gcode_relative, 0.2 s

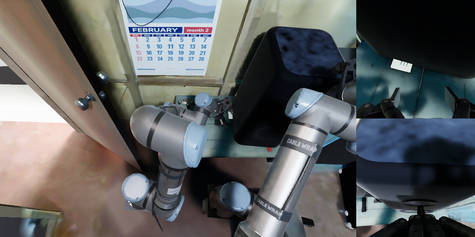R 298 -417 517, 50 2 -86, 5 -100 0, 0. L 446 -212 73, 17 -52 -84, -95 -31 0, 78. Camera -128 31 1078, 48 3 -88, 8 -100 2

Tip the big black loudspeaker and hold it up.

T1 G91 G1 X5.1 Y-3.7 Z-0.8 A0.0 B0.0 C0.0 S0.2
T2 G91 G1 X4.6 Y-1.6 Z-3.2 A-0.2 B-0.1 C-0.8 S77.2
